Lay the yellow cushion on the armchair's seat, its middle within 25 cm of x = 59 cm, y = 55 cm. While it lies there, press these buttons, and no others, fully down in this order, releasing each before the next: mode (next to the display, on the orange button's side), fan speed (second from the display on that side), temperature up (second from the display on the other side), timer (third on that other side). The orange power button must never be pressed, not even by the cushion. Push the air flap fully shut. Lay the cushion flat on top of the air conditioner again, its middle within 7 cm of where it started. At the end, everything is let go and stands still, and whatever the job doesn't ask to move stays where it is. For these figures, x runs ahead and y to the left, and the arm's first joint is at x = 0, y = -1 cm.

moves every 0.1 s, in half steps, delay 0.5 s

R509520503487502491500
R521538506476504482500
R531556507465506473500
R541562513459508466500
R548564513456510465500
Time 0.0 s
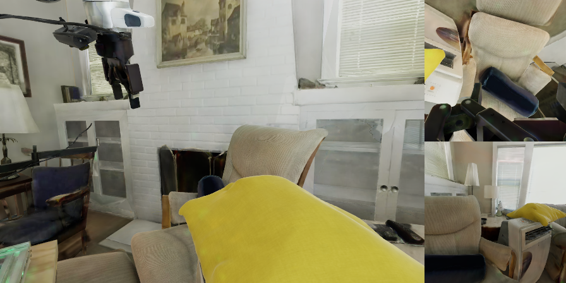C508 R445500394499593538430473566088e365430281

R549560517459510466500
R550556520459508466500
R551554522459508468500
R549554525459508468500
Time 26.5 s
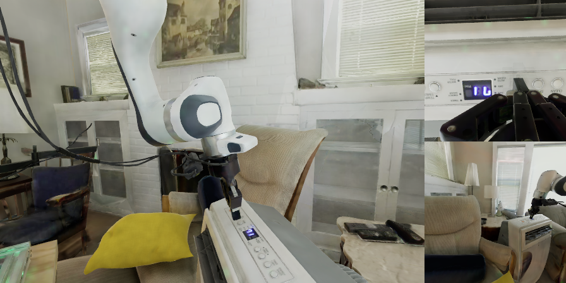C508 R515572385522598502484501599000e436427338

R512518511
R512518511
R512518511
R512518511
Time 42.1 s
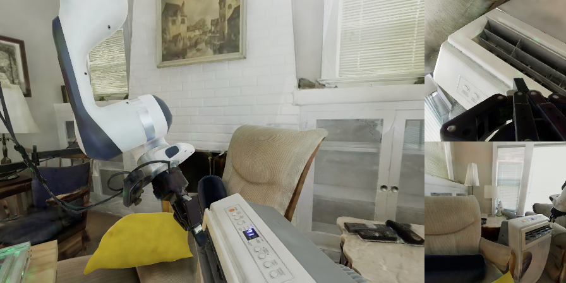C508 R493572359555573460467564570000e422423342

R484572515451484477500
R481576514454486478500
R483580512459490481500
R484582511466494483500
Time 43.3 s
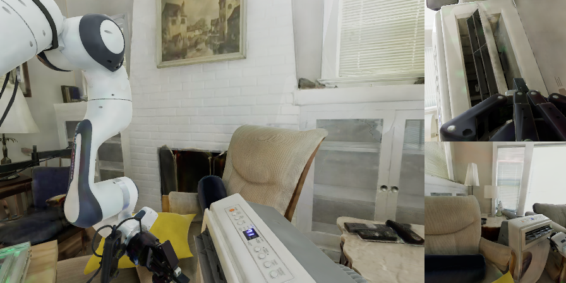C508 R483604367582529451476596517000e421465387

R527456500493506504500
R514448498493506504500
R503444495493504506500
R496440495493504506500
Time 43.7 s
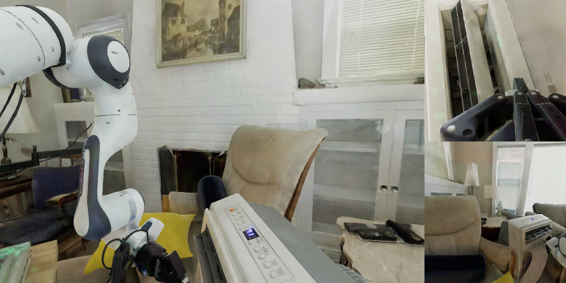C508 R488611369583526451479596517000e423474390

R495438489493504506500
R493438485493504506500
R493438483493504506500
R493440483493504506500
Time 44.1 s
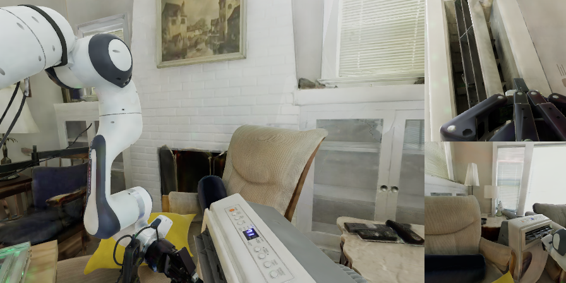C508 R494609371583525450481597517000e424474389

R495442483493504504500
R498440486493504504500
R502440487493504504500
R507440488493504504500
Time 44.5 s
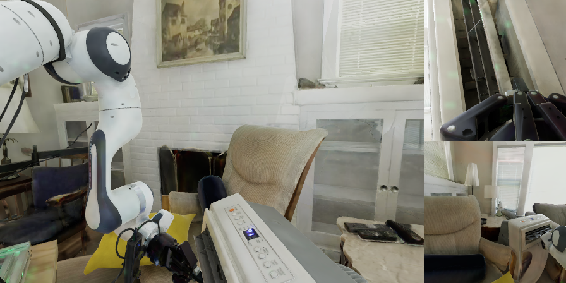C508 R494605372583526450481597517000e424471388

R511440488493504504500
R513440488493504504500
R516446489493504504500
R517450488493504504500
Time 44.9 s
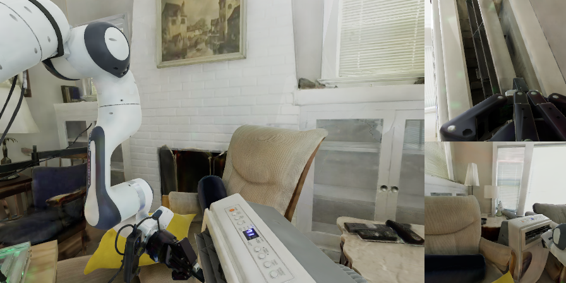C508 R494603372583526450480597517000e424468388

R517454488493504504500
R520458490493504504500
R522460489493504504500
R524462491493504504500
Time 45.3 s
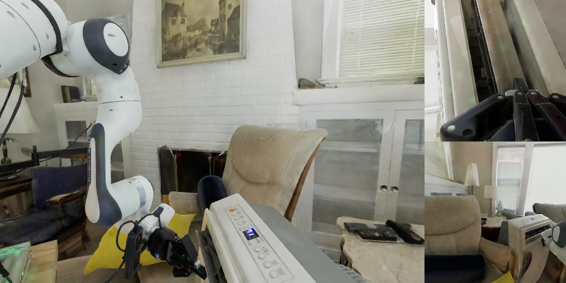C508 R495601372582526450480596517000e424467387

R527464492493504504500
R527466494495504504500
R529468493495502504500
R530468495495502504500
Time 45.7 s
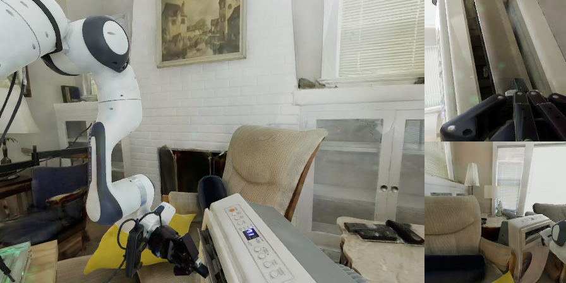C508 R495601372582526449480596517000e424466387

R528468496495502504500
R528470496495504504500
R525470494495504504500
R524470495495504504500
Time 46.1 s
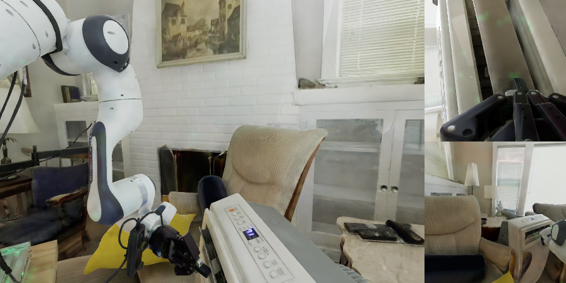C508 R496600372582526449480597517000e425466386

R524472495495504504500
R522472496495504506500
R522472496495504506500
R522472496495504506500
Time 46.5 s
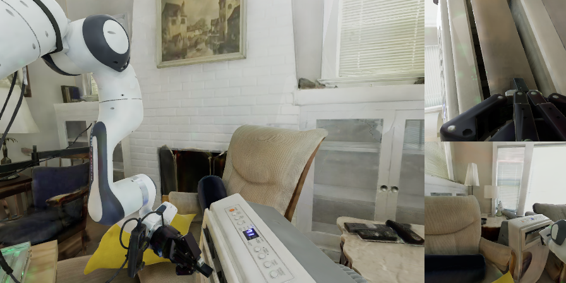C508 R497600372582525449480597516000e425466386

R522472496495504506500
R522472496493504506500
R522472496493504506500
R519474494495504506500
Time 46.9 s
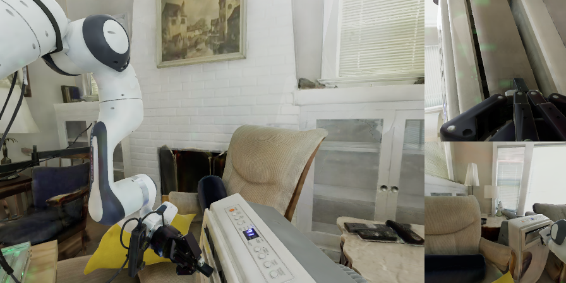C508 R497600372582525449480597517000e425466386

R519474494495504504500
R519474494495504504500
R519474494495504506500
R519474494495504506500
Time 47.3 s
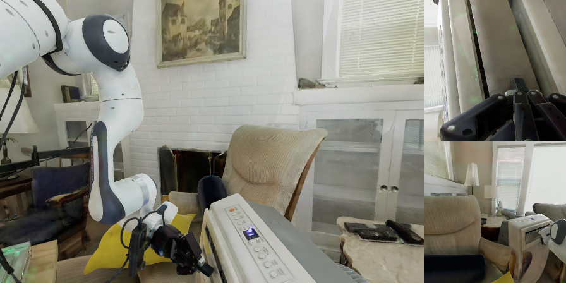C508 R497600372582525449480597516000e425466386

R519474494495504506500
R519474494495504506500
R517476495495504504500
R515478493
R515478493
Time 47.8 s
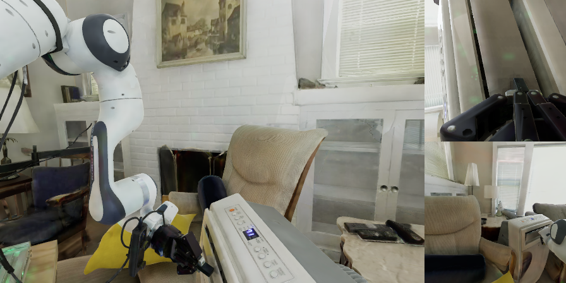C508 R497600372582525449480597516000e425466386

R515478493
R515478493
R515478493
R515478493
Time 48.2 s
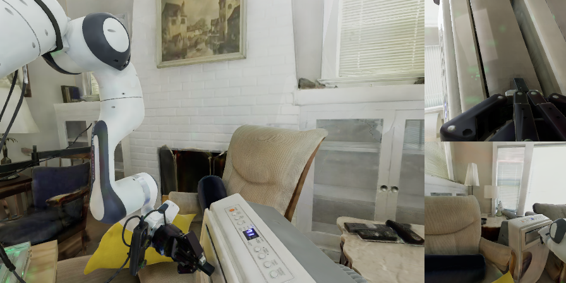C508 R498599372582526449480597516000e425465386

R515478493
R515478493
R515478493
R515478493
R489472505497502503514
R461466516497502503505
R435460526
R435460521495502504494
R420458526493500504508
R411458529493498506508
R401458532493496506506
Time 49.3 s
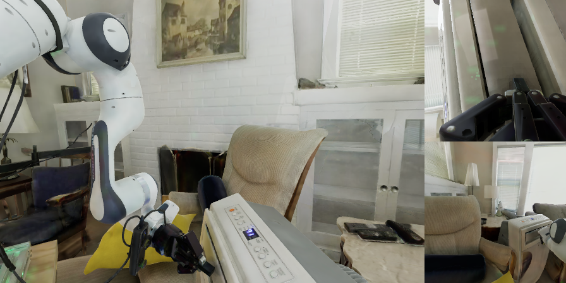C508 R498599372582526449480597516006e425465386

R399458541494490508511
R404458548495486510511
R409460550493482512511
R431462527493488511500
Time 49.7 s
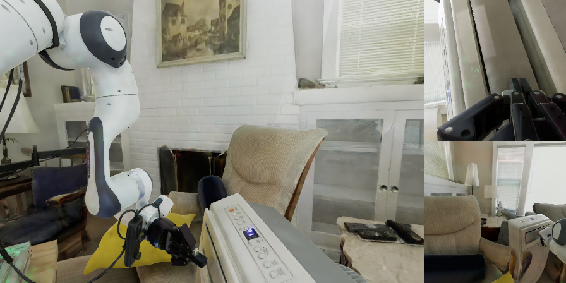C508 R492598379583527451478596517010e422463386

R436464530493486511511
R435466534495484512511
R428468547496480514510
R439470535495482512500
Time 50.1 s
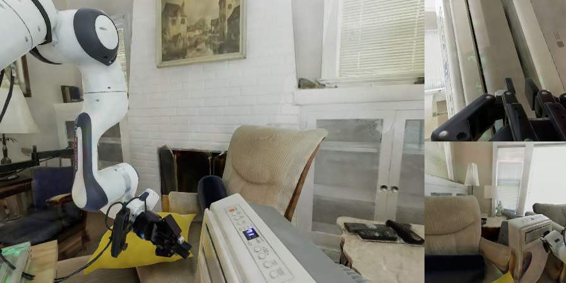C508 R481597388585531458474595516022e417460386

R437472540496480514512
R434476545496478514512
R429476555496474516512
R442476536496480514500
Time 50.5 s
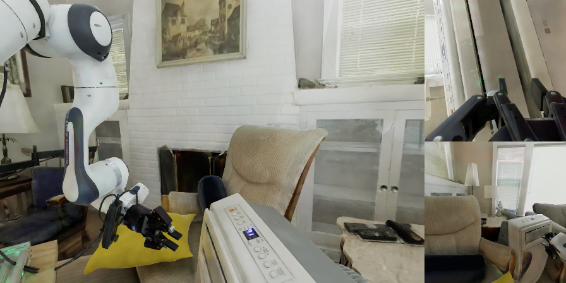C508 R473595396587534465469594514035e413457386

R441474539496480514511
R438476544496478514511
R431476554498474515509
R442476536497480511500
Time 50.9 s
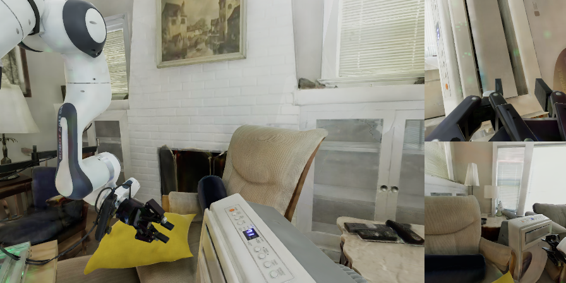C508 R465594405589539474463592511046e410454385

R439476539497480511511
R437476546496478514511
R431478556496474516509
R446476541497480511500
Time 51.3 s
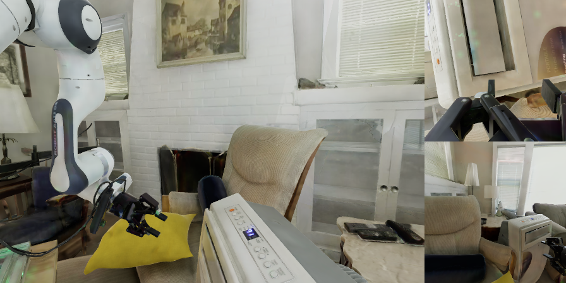C508 R458594414588544484457590507059e407452384

R442478544497480509511
R435484549497478511512
R427488555497474511512
R417494556497474511509
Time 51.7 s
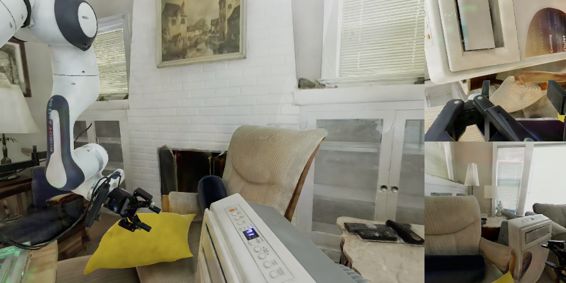C508 R451593423587549493451587504070e405450383

R412498554495474512506
R414502549495474512505
R411510544495476510500
R411518537494476508500
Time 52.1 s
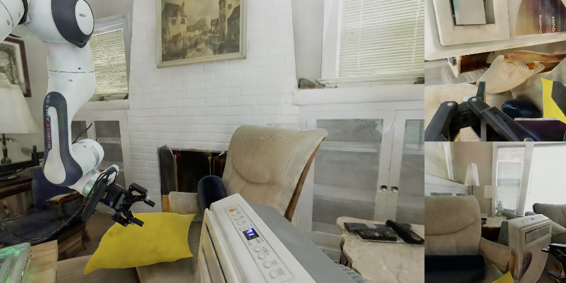C508 R443593431585553503447585499080e404449382

R410526533494478508500
R407536530493478506500
R406542526493480506500
R403546525493480506500
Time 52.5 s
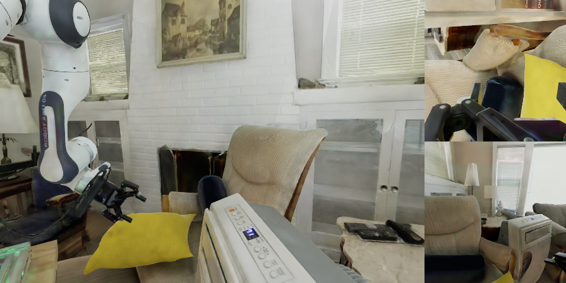C508 R432593440580558513443582493088e401449382

R428534517493486504500
R428534517495486504500
R424536519495484504500e469530516
R412540520493482506500
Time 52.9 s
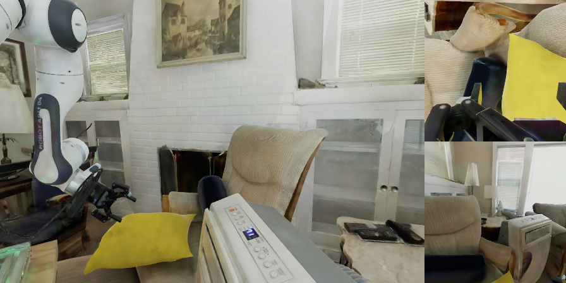C508 R420597446576561522441579486088e398451384

R429532513495486504500
R428536511494488502500
R428544509496488501500
R423550508496486501500
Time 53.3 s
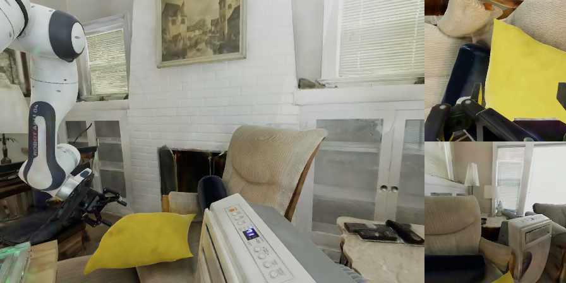C508 R410603449573563527440578481088e394456386

R419562501498488499500
R419570493497490497500
R424570489501492496500
R430574483504494493500
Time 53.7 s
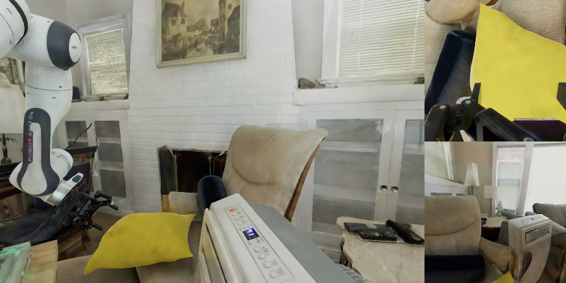C508 R400608451570565531440576476088e390460388

R437576479505496490500
R441578476507498488500
R455554482505500490500
R457556482507502488500
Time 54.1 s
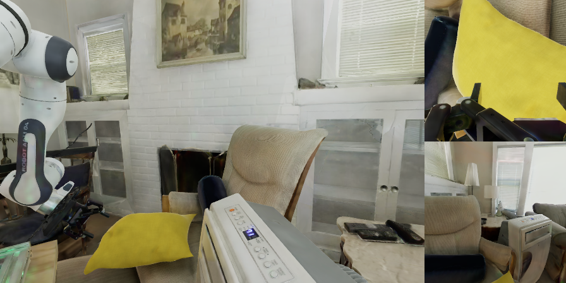C508 R390617452567565535441576471088e385468391

R457560484509502487500
R459560481508502485500
R463564482513502479500
R470560484513502475500
